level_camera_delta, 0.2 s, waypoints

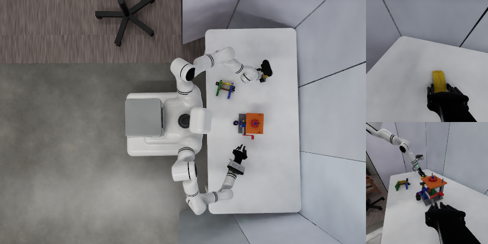R 364 1905 -95, 41 47 78, 89 0 -46, 12. L 510 1990 358, 47 87 17, 33 0 -94, 43. Camera 2007, 0 100 3, 100 0 0

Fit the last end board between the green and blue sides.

R488485508507502512500 L499483500500500500491
